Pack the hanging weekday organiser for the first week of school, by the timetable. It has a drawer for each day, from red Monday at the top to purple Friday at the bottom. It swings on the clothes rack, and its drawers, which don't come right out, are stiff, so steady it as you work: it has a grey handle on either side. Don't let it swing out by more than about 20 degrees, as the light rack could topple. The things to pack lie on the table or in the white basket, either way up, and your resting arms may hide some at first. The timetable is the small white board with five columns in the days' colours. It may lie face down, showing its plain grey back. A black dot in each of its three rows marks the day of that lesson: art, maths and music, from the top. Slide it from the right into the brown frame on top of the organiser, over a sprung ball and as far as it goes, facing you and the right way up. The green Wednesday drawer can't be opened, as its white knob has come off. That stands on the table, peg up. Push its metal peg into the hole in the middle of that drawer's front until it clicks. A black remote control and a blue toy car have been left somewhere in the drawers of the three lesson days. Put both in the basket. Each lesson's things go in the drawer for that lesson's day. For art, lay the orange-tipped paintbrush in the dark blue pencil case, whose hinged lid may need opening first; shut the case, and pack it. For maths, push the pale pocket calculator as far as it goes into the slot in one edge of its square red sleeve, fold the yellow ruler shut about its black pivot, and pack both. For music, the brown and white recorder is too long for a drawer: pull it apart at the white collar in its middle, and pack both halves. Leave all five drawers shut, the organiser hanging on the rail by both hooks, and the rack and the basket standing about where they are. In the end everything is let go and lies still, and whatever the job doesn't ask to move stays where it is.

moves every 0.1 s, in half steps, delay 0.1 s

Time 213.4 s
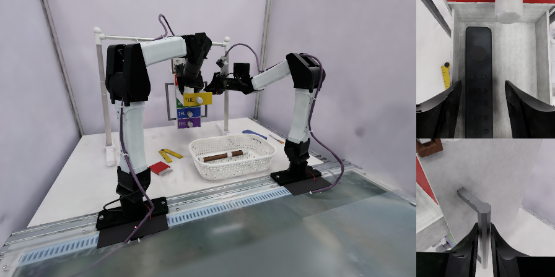C524 R494547501411500546546500589012 L477544465476556579595498531051

L508524494492504501500
L508522494492504501500
L506522492492504501500
L506520492492502501500
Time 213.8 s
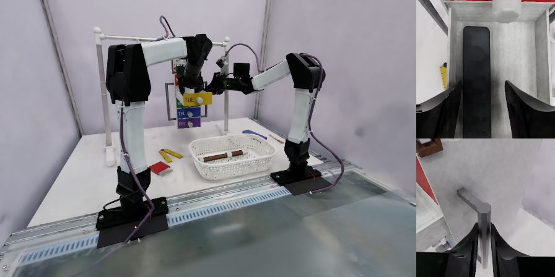C524 R494547501411500546546500589012 L478545466476556579595498530051

L505520491492502501500
L504516493492502501500
L501510493
L498506493
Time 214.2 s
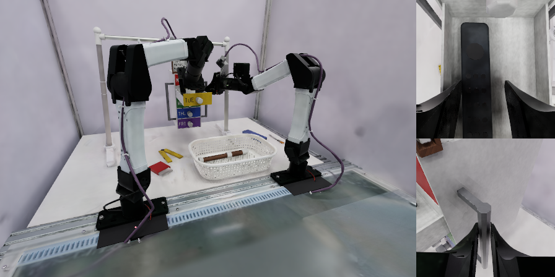C524 R494547501411500546546500589012 L479547466477557579596499529051

L497502495
L497502495
L497502495
L497502495
L497502495
L497502495
L497500495
L497500495
L495500496
L495500496499498502460
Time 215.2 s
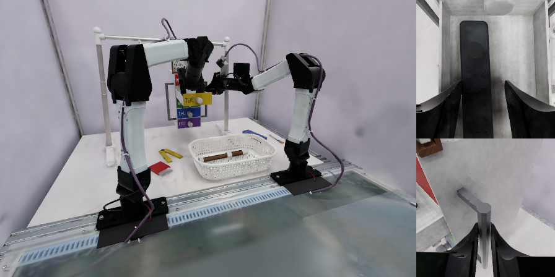C524 R494547501411500546546500589012 L479547465477558578596499529051

L495500496499498502460
L498496499501498498460
L502490504504500498465
L502490504504500498465
